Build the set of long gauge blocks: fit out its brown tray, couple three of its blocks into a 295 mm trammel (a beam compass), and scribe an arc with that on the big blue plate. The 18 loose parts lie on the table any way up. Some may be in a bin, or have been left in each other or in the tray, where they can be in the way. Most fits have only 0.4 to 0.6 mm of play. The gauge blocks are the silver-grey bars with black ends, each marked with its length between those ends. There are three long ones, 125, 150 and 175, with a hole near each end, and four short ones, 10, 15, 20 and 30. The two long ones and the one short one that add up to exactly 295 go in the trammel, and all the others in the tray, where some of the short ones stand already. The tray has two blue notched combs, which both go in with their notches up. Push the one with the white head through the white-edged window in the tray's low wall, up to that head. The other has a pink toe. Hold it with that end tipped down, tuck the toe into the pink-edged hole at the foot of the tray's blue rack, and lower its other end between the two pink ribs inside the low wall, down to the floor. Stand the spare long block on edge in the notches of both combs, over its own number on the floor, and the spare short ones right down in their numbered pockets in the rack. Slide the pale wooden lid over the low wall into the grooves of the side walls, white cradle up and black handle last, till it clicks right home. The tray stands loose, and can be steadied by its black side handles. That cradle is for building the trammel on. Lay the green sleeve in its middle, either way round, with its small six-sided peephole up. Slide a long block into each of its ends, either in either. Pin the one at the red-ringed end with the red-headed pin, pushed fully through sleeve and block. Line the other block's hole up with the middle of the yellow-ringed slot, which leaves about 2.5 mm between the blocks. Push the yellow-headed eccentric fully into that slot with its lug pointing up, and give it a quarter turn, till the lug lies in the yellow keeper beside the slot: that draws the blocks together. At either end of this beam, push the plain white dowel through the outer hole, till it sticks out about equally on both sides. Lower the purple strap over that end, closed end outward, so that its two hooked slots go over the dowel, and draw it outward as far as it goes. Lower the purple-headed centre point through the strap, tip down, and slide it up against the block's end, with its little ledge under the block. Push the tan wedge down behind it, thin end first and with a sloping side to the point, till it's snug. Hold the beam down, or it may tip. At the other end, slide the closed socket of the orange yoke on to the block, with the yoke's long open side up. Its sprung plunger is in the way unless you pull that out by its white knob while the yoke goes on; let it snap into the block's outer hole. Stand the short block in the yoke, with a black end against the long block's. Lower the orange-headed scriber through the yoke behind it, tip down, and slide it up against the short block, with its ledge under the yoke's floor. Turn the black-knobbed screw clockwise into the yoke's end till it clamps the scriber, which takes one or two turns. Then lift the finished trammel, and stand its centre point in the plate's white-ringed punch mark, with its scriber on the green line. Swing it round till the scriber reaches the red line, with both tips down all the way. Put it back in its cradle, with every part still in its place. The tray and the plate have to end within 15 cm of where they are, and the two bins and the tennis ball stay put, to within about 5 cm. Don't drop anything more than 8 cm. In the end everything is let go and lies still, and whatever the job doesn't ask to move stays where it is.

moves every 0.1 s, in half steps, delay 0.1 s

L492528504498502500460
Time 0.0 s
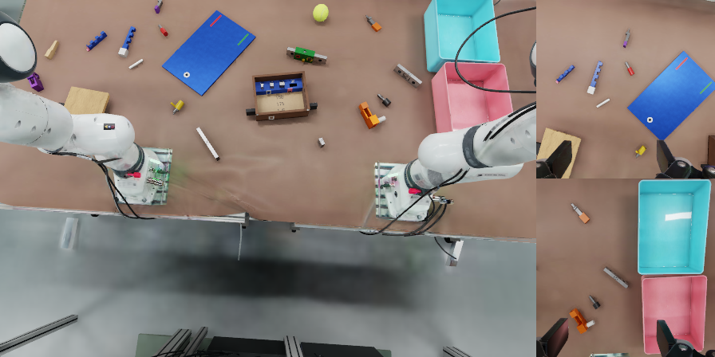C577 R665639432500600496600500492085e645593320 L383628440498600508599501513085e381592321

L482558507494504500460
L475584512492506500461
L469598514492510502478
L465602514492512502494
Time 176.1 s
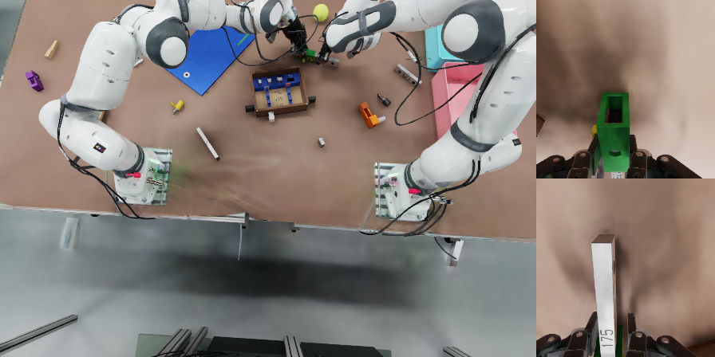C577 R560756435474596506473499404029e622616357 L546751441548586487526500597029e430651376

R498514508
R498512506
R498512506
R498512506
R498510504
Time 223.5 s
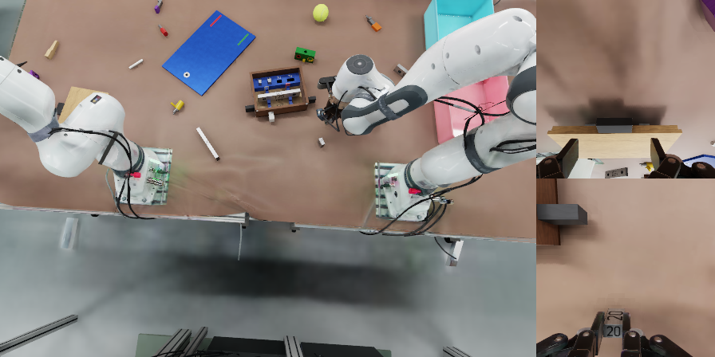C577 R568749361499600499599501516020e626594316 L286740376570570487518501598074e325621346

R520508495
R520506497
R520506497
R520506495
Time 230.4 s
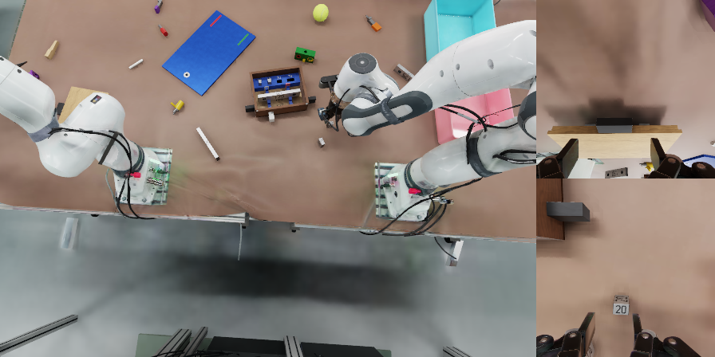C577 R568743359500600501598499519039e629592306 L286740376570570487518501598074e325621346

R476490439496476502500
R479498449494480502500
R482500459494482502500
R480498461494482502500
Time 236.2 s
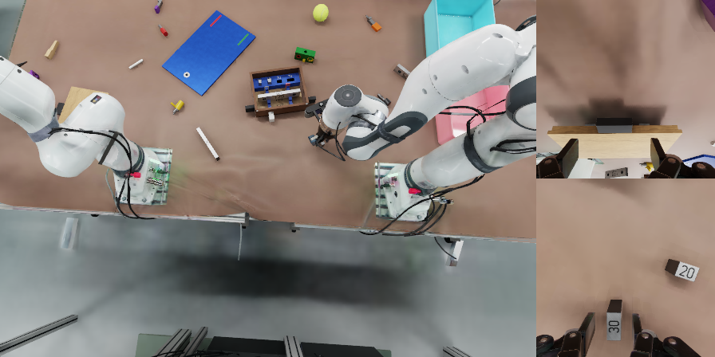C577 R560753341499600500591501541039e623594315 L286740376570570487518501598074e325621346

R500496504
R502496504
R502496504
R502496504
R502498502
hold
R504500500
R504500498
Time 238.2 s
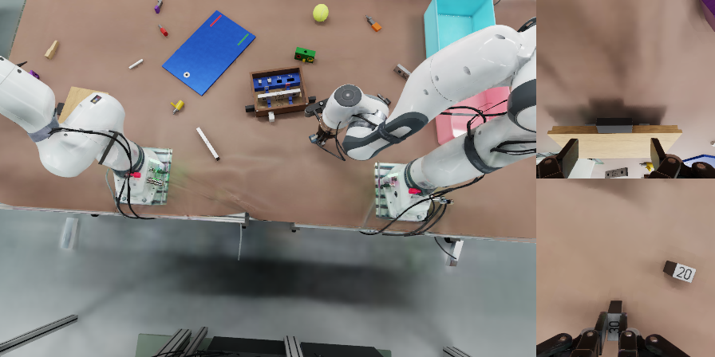C577 R561753342500600500591500541014e623594314 L286740376570570487518501598074e325621346

R500500500500500500487
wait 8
R500474500
R500446500
R493410516502488500490
R484378535508478502490
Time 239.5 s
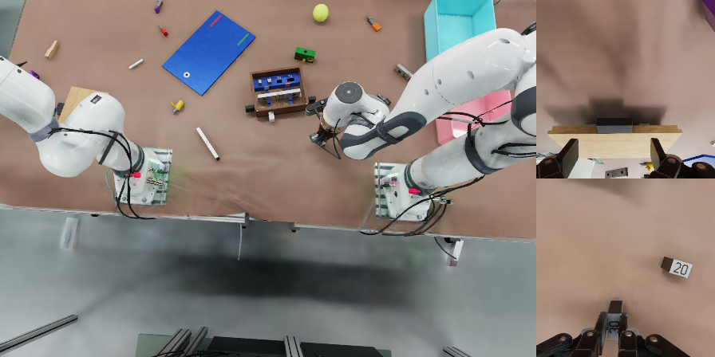C577 R561750341500600498592501539014e625594309 L286740376570570487518501598074e325621346

R470368560512464503490
R460372576510456505490
R457408587508450506490
R453444589504448506490
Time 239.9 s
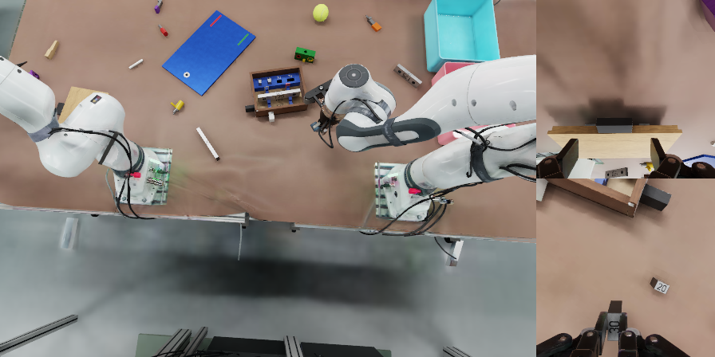C577 R558732349499600505584498554014e632592293 L286740376570570487518501598074e325621346

R464478566500462504490
R464500572500460500490
R461512582502456498490
R462516572500462498490
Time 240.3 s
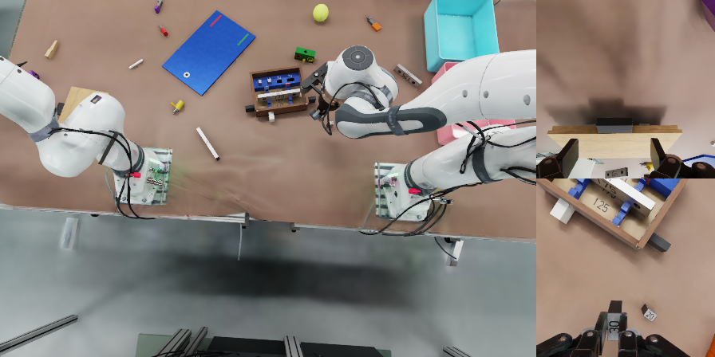C577 R554725358495600508572498569014e634592293 L286740376570570487518501598074e325621346

R453520583500460500490
R449522593502456502490
R455520579502464502490
R453520587502460502490
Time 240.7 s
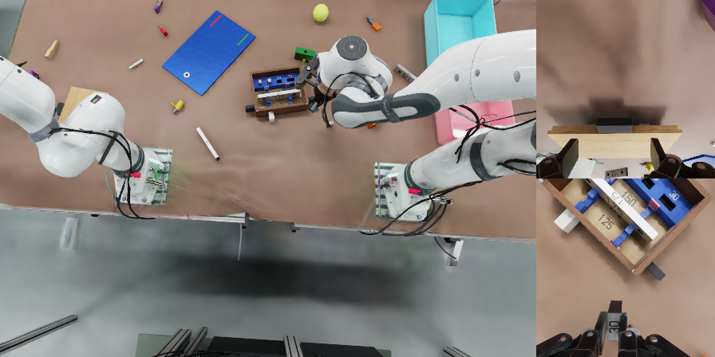C577 R550725367495599510558495581014e631592300 L286740376570570487518501598074e325621346

R451520593504454500490
R457518579504462500490
R453520587504460502490
R452522595506456502490
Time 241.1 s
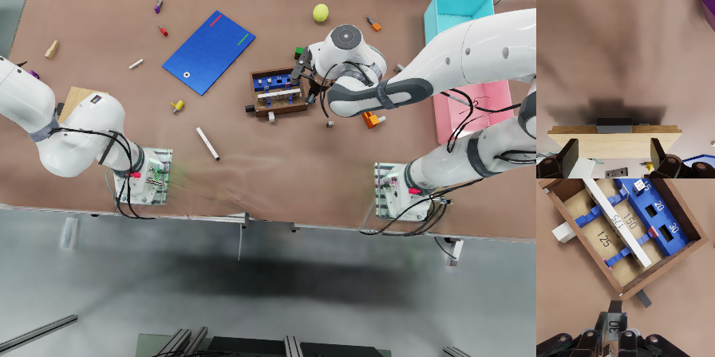C577 R546725377493599513542492590014e628593309 L286740376570570487518501598074e325621346

R459520581504464502490
R457522591504460500490
R454522597506456500490
R459522583506462500490
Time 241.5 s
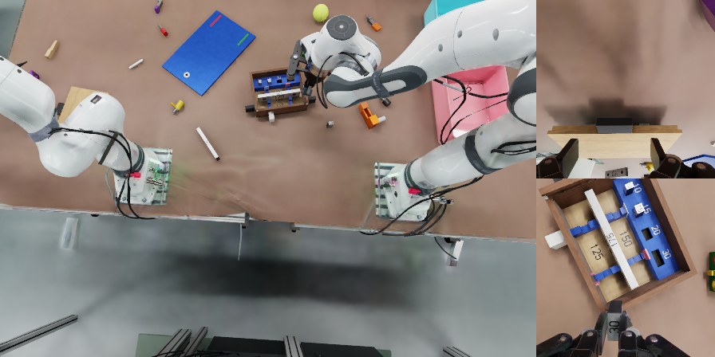C577 R541725386491599515525488596014e626594316 L286740376570570487518501598074e325621346

R455528591506460500490
R454534595508458500490
R459532585506464500490
R461542582504466500490
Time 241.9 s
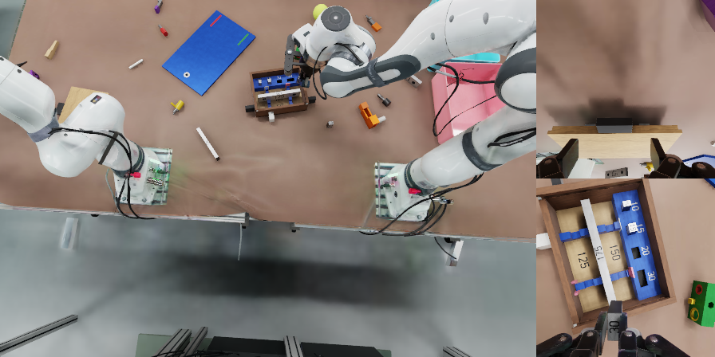C577 R537725395490598518507483598014e624596323 L286740376570570487518501598074e325621346

R464548576504468500490
R466550574504470500490
R472546562504476502490
R477550549502482502490
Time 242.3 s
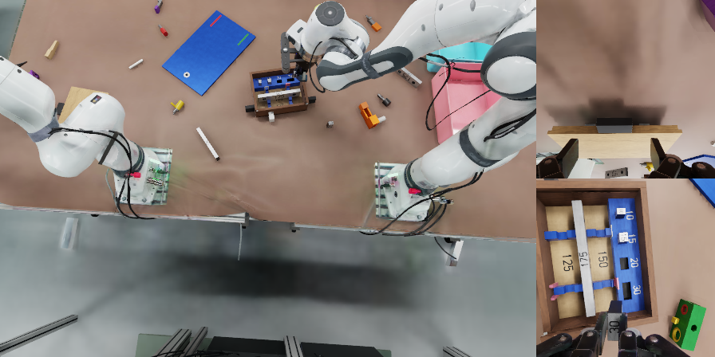C577 R533728402488598519494480598014e621599331 L286740376570570487518501598074e325621346

R482550541500488502490
R486548533500490502490
R488546531500492502490
R488544531502492502490
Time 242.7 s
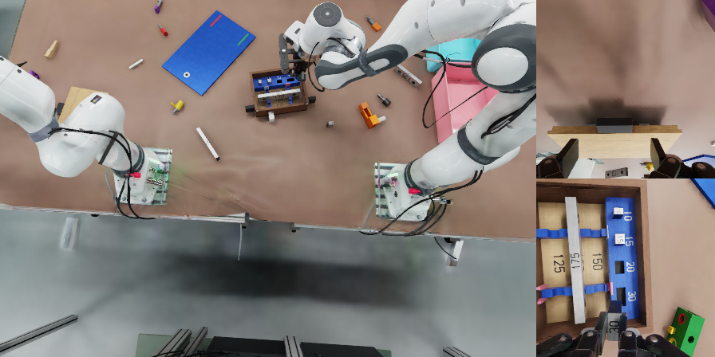C577 R532732405488597519490480597014e620602335 L286740376570570487518501598074e325621346

R488544529502492502490
R486546527500492502490
R485542525500494502490
R485538525
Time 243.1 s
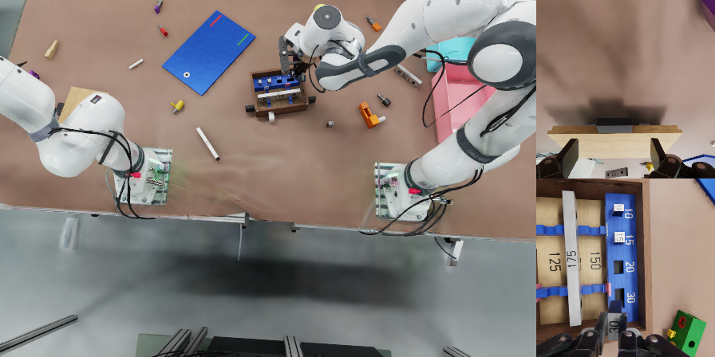C577 R532734406487597519488479597014e619603337 L286740376570570487518501598074e325621346

R485532525
R487528523
R487526523
R489526523
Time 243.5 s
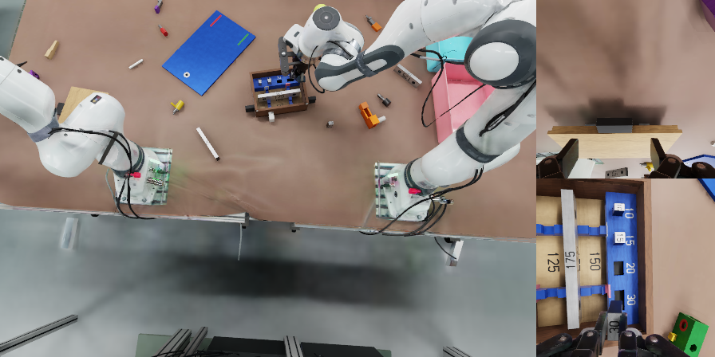C577 R532735406487597519487479597014e619604338 L286740376570570487518501598074e325621346

R489526519
R491522513
R494514506
R496504500
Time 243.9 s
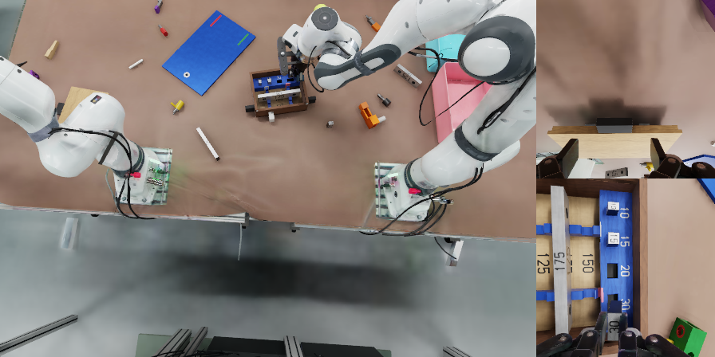C577 R530739409486597519486479597014e618606341 L286740376570570487518501598074e325621346

R500496498
R504492498
R506490496
R506492496
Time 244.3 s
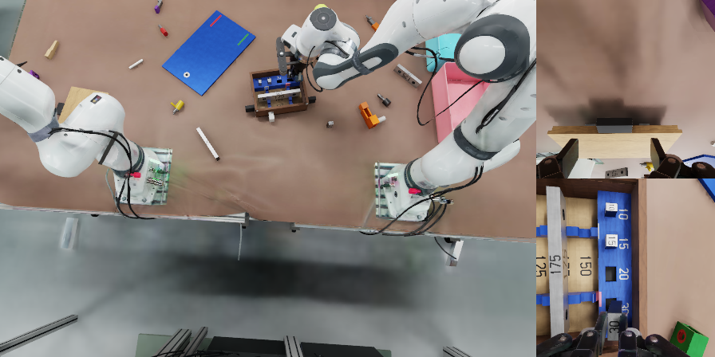C577 R530740409486597518486480597014e617607343 L286740376570570487518501598074e325621346

R506492496
R506492496
R506492496
R506496494
R508498492
R508502492
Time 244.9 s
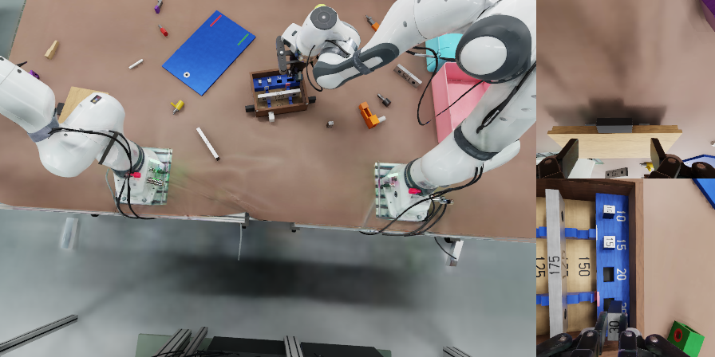C577 R529738410485597519486479597014e617606342 L286740376570570487518501598074e325621346

R508502494
R506502496
hold
hold
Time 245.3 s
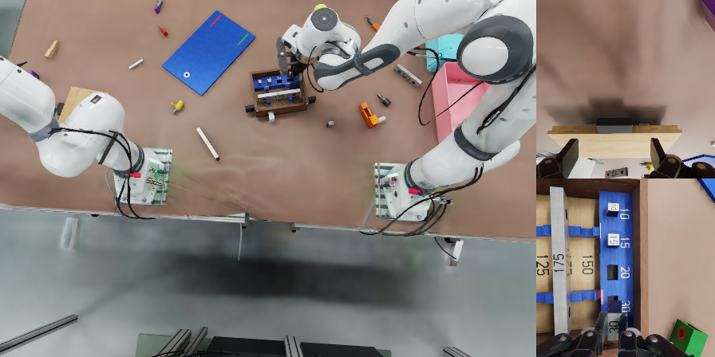C577 R530739408486597519486479597014e618606342 L286740376570570487518501598074e325621346

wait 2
R498514502
R496524502500498498490
R496528502
R494532502
R492532504
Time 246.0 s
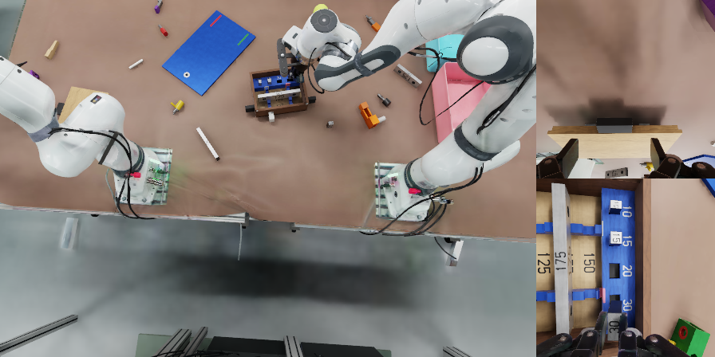C577 R531739408487597519485479597014e618606342 L286740376570570487518501598074e325621346

R492530506
R490528507
R490524505
R490520505
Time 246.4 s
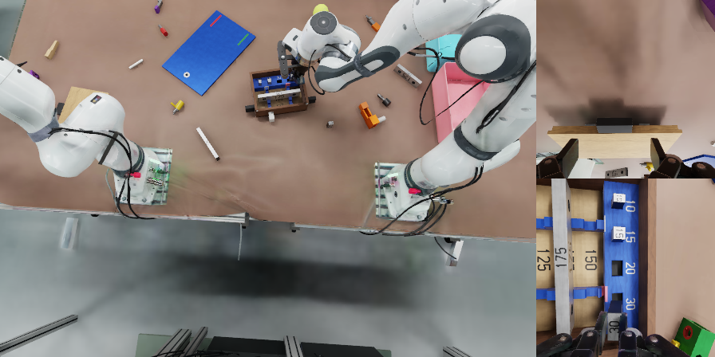C577 R532741408488597519485480597014e617607343 L286740376570570486518501598074e325621346

R490518503
R492518502498500500490
R490518505494500496490
R488518507488500493490
R485518509481500489490
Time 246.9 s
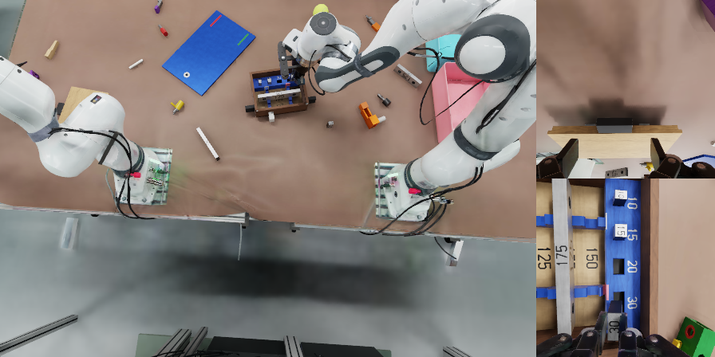C577 R533742407489598518485480597014e617607343 L286740376570570486518501598074e325621346

R477516511477498489490
R469518514475498491490
R469522514476498493490
R469524514476498495490
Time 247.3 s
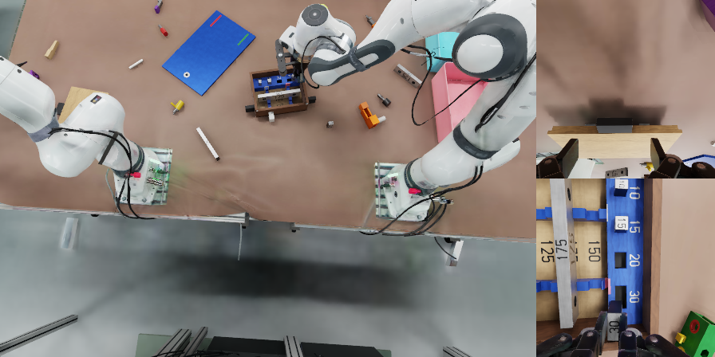C577 R534742408497599512485488598014e616608345 L286740376570570486518501598074e325621346

R469526512476496495490
R470524508480496497490
R472520506484496501490
R472518504488498503490
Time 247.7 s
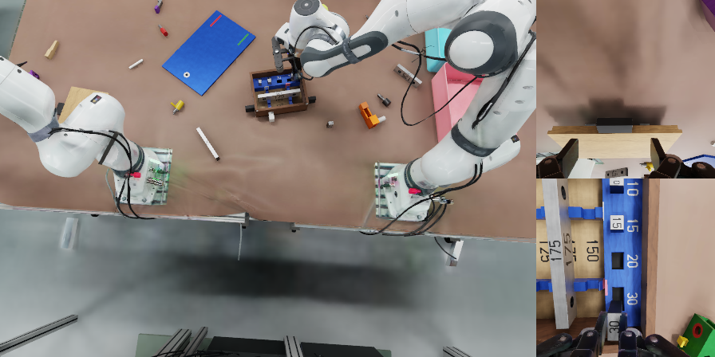C577 R533743409502600505485495599014e615611348 L286740376570570486518501598074e325621346

R476516499488498505490
R478514499490498505490
R478514499490496505490
R482514501492496504490
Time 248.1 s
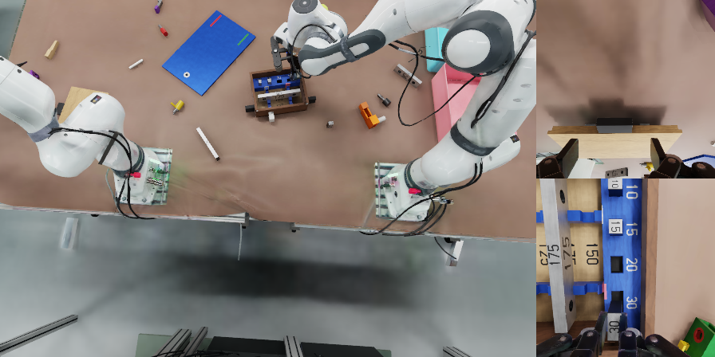C577 R532744409501600503485497599014e615613349 L286740376570570486518501598074e325621346

R486512503494498502490
R490510501
R494510500
R496510498
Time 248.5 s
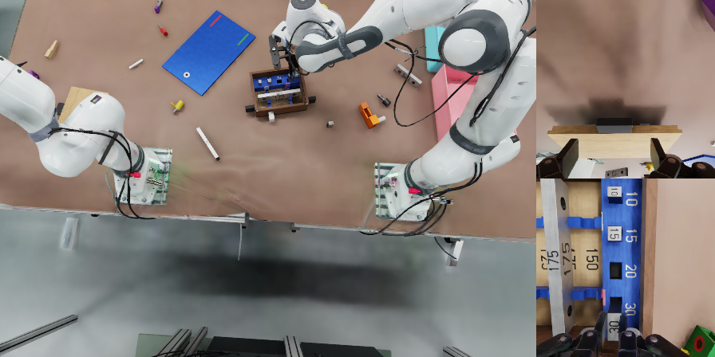C577 R530744410501600500484500599014e614614351 L286740376570570486518501598074e325621346

R498510498
R498510498
R498510498
R498510498
R498510498
R498510498
R498510498
R498510498
R496504498504500506490
R496498498511500509490
R496494496517500513490
R498490496523500517490
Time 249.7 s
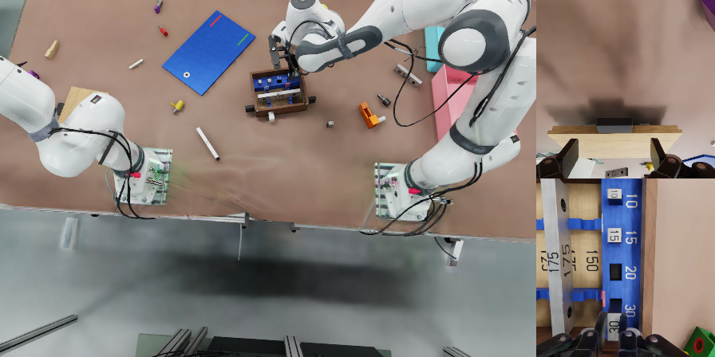C577 R529744410500600501483499599014e614614351 L286740376570570486518501598074e325621346

R506486496531500520490
R506482494539502524490
R506482496533502520490
R504482496525502515490
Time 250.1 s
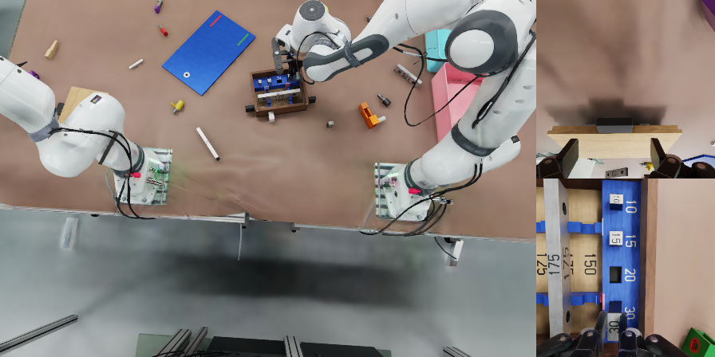C577 R529744409492599510484489598014e616611348 L286740376570570486518501598074e325621346

R502482498517500509490
R502482500512500503490
R502482500512500503490
R502482500512500503490
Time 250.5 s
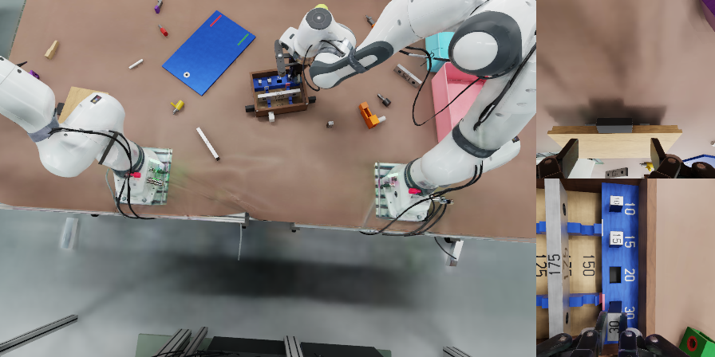C577 R530744409488598514484484597014e616609346 L286740376570570486518501598074e325621346

R502482500510502503490
R508486498
R518490495
R518494497
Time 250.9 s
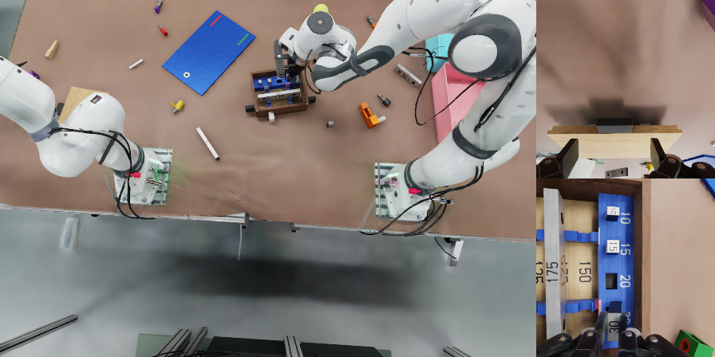C577 R528742409485597519485479597014e616609345 L286740376570570486518501598074e325621346

R516498497
R510502499
R504504500
hold
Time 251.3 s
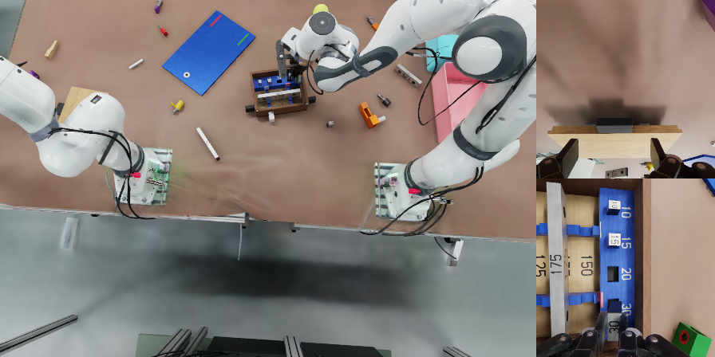C577 R530741409486597520485478597014e616607343 L286740376570570486518501598074e325621346

hold
hold
hold
R496502502
R496502502
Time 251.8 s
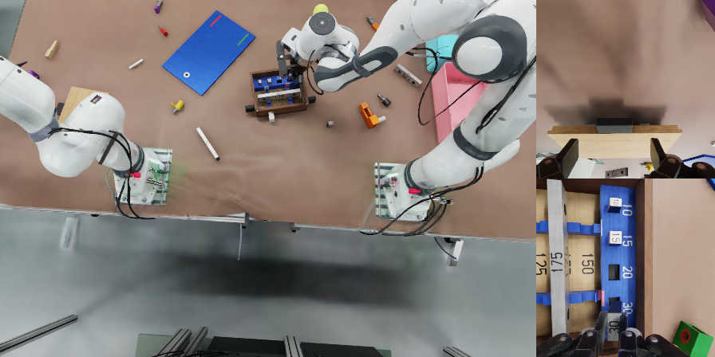C577 R530742408487597519485479597014e616607343 L286740376570570486518501598074e325621346

R496500502
R494500502
R494500502
R494500502
R494502502
R496502500
R496504500
R498504500
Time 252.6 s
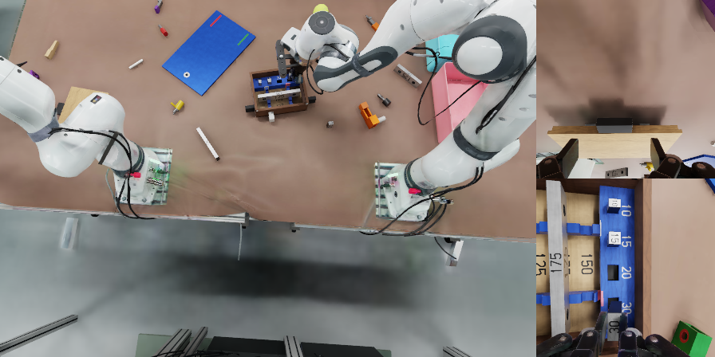C577 R530741409487597520485479597014e616607343 L286740376570570486518501598074e325621346

R498504500
hold
hold
hold
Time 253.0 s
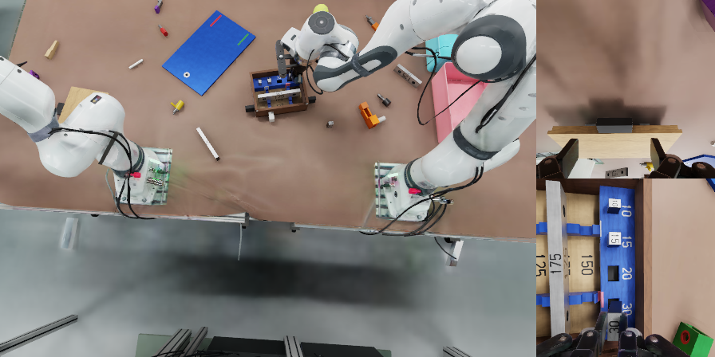C577 R530742409487597519485479597014e616608343 L286740376570570486518501598074e325621346

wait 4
R500504500
R500510500498498504490
R500514500
R500514500
R500512498
